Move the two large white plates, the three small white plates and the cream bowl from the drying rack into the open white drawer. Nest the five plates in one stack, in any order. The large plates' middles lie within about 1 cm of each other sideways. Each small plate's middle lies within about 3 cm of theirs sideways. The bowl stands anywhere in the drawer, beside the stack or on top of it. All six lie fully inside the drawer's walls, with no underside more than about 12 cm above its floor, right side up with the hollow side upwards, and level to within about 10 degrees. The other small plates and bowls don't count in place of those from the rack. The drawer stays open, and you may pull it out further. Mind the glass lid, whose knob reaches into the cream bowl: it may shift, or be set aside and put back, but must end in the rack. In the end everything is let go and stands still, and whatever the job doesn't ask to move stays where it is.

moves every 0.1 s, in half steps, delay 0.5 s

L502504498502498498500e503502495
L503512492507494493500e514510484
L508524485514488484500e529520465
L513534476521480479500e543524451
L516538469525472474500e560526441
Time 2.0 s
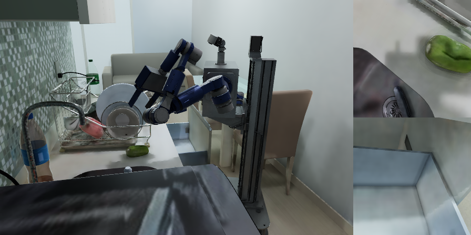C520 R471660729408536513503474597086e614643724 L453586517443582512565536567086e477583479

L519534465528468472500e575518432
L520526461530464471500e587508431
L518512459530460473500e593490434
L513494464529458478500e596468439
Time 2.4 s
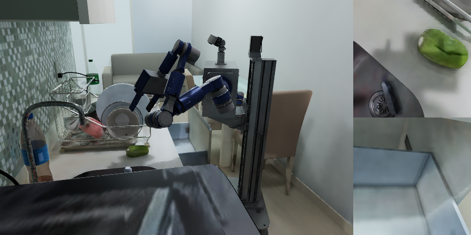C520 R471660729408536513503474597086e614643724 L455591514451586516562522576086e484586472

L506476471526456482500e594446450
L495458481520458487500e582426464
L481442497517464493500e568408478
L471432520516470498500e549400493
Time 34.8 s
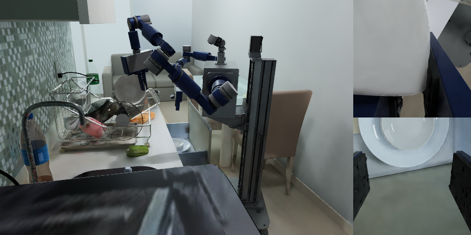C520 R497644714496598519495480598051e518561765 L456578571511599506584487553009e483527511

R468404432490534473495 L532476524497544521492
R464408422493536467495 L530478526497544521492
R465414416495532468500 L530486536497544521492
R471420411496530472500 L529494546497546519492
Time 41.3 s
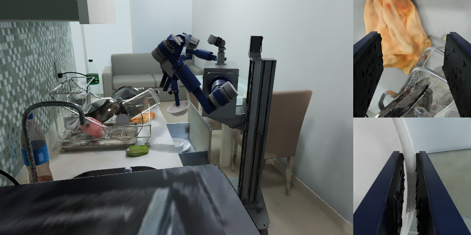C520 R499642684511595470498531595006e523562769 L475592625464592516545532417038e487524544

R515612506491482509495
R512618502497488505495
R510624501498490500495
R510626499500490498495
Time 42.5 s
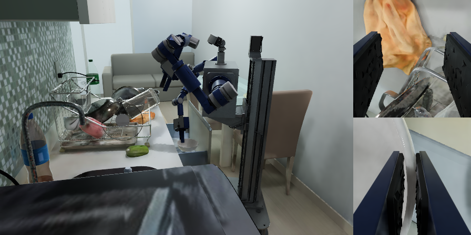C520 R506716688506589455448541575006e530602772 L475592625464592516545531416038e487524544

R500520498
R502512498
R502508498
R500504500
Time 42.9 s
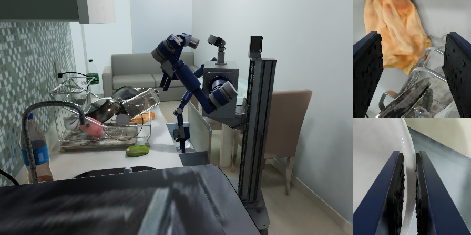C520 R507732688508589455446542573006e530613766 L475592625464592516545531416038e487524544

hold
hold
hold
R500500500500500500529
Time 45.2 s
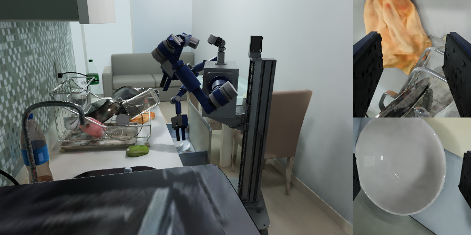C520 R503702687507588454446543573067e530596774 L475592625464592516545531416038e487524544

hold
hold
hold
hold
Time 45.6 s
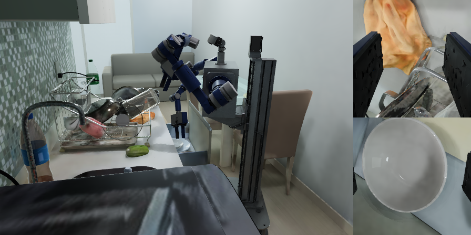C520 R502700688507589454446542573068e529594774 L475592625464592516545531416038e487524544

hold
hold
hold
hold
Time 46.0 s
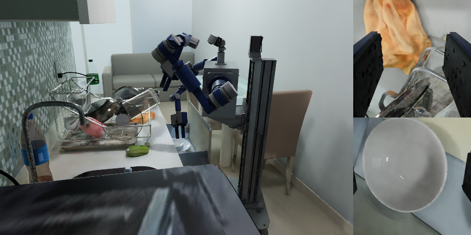C520 R502700688507589454446542573068e530594774 L475592625464592516545531416038e487524544

hold
hold
hold
hold
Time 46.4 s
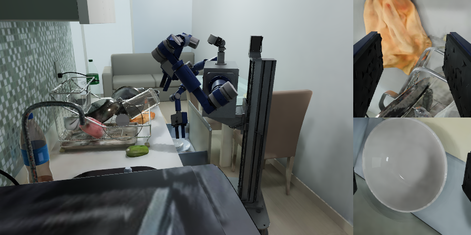C520 R502700688507589454446542573068e530594774 L475592625464592516545531416038e487524544

done
